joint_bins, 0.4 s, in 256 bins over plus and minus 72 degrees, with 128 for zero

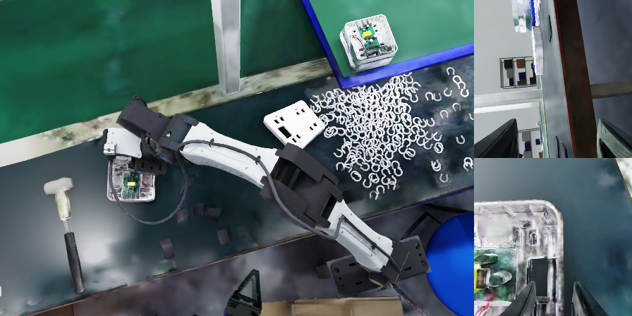R joints 46 138 111 -35 -15 -24, 365 132 29, 13 51 -85, 96 -28 -2, 26. L joints -109 125 29 66 -71 63, 48 -42 22, 80 -58 -17, -13 11 -99, 56. Camera 56 -10 1047, 24 -7 -97, -27 -96 0

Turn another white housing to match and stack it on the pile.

128 129 128 129 128 128 69 128 128 128 128 128 128 146
